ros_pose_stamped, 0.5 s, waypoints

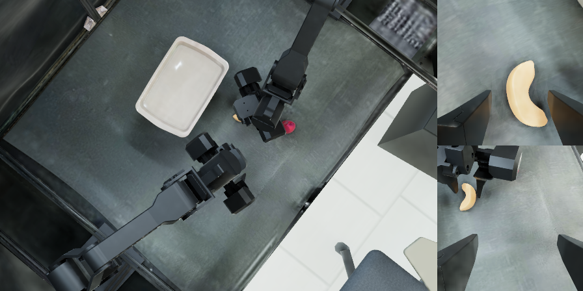R 101 -83 172, 13 55 -82, 96 -26 -2, 65. L 46 53 32, -19 -37 -91, -89 46 0, 45. Camera 133 -168 1410, -7 8 -99, 78 63 0
right_pose: {position: {x: 0.1010, y: -0.0833, z: 0.1720}, orientation: {x: -0.760, y: -0.578, z: -0.230, w: 0.187}}
right_gripper: {position: 0.0646}
left_pose: {position: {x: 0.0456, y: 0.0535, z: 0.0315}, orientation: {x: 0.509, y: -0.834, z: 0.113, w: 0.182}}
left_gripper: {position: 0.0451}

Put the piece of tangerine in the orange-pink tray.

right_pose: {position: {x: 0.1010, y: -0.0832, z: 0.1721}, orientation: {x: -0.760, y: -0.578, z: -0.230, w: 0.187}}
right_gripper: {position: 0.0661}
left_pose: {position: {x: 0.0449, y: 0.0511, z: 0.0195}, orientation: {x: 0.509, y: -0.834, z: 0.112, w: 0.182}}
left_gripper: {position: 0.0084}
